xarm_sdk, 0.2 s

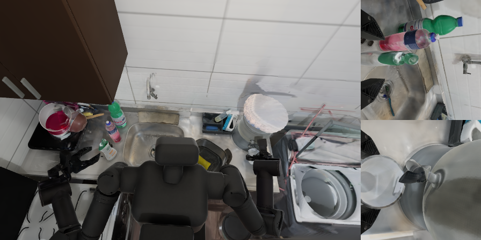R 326 -505 213, 49 -4 -87, 12 -99 11, 70. L 227 481 344, 76 -44 -47, -50 -86 0, 66. Camera -188 -29 1452, 52 2 -85, 7 -100 2
right.set_servo_cartesian([326.0, -505.2, 212.6, 172.8, -28.7, 10.2])
right.set_gripper_position(580)
left.set_servo_cartesian([227.4, 480.9, 344.0, -179.9, -62.1, -30.4])
left.set_gripper_position(542)

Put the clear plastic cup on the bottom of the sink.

right.set_servo_cartesian([323.4, -507.7, 214.7, 171.7, -27.0, 11.1])
right.set_gripper_position(243)
left.set_servo_cartesian([227.4, 480.9, 344.0, -179.8, -62.1, -30.5])
left.set_gripper_position(543)
